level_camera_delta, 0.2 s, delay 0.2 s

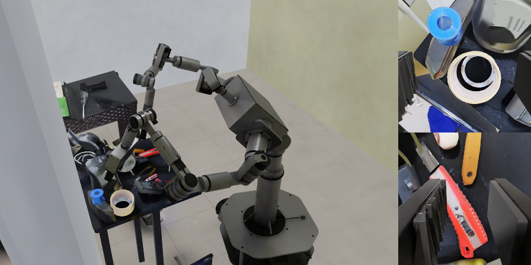R -278 1133 1635, -21 98 -1, -1 0 100, 29. L -340 1025 1216, -40 91 15, 36 1 93, 68. Base. Camera 1246, 0 56 83, 100 0 0

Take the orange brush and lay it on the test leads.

R493517501500506499499 L500500500500500500499 B500500500
